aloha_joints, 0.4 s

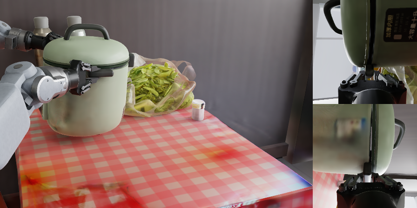R joints -74 66 -14 125 -84 -18 -21, 429 52 248, 85 51 -13, 11 7 99, 22. L joints 138 -5 -63 -97 27 -24 -30, 511 349 256, 77 -62 -16, -12 11 -99, 21. Camera -26 -836 519, 56 75 -35, 80 -60 2
[2.404, -0.086, -1.106, -1.686, 0.468, -0.412, -0.527, 0.20, -1.300, 1.144, -0.246, 2.190, -1.460, -0.311, -0.365, 0.22]

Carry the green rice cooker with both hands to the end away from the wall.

[2.344, -0.156, -1.215, -1.743, 0.448, -0.454, -0.439, 0.00, -1.258, 1.166, -0.237, 2.282, -1.483, -0.317, -0.432, 0.00]
